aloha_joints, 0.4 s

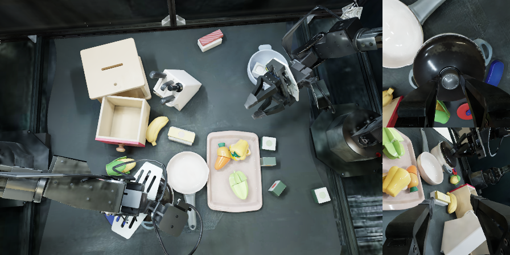R joints -61 3 55 76 82 152, 75 -183 146, -59 77 -25, 27 48 83, 48. L joints -15 10 18 -3 54 16, -109 90 88, -7 -11 -99, -86 50 0, 25. Camera -97 -12 714, 24 -3 -97, -9 -100 1
[-0.263, 0.176, 0.322, -0.059, 0.948, 0.284, 0.41, -1.071, 0.060, 0.955, 1.330, 1.429, 2.652, 0.80]

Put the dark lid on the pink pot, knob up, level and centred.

[-0.264, 0.184, 0.320, -0.059, 0.947, 0.278, 0.00, -1.071, 0.060, 0.955, 1.330, 1.429, 2.652, 0.81]
